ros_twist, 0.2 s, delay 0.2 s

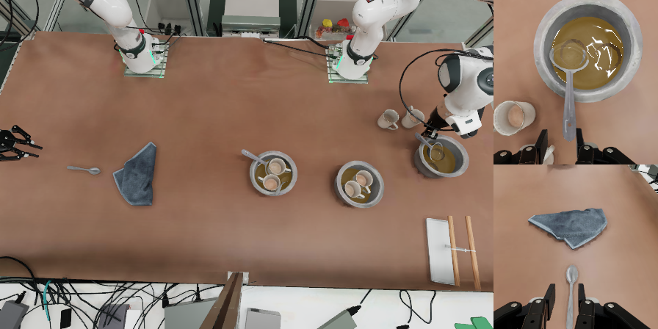R 560 -758 189, 9 71 -70, 99 -11 1, 30. L 422 713 171, -9 22 -97, 91 -38 -17, 36. Camera 881 24 1037, -32 -1 -95, -3 100 0

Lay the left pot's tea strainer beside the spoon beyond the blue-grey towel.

right_twist: {linear: {x: 0.000, y: 0.000, z: 0.000}, angular: {x: 0.00, y: 0.00, z: 0.00}}
right_gripper: {position: 0.030}
left_twist: {linear: {x: 0.000, y: 0.000, z: 0.000}, angular: {x: 0.00, y: 0.00, z: 0.00}}
left_gripper: {position: 0.036}
